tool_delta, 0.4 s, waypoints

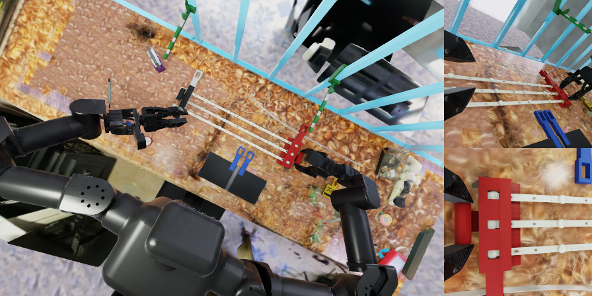R 357 981 -67, -31 94 16, 45 0 89, 56. L -149 871 110, 90 40 14, -21 71 -68, 35. Camera 996, 0 100 -2, 100 0 0

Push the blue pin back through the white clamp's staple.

R500500500500500500458 L497522488464520540501
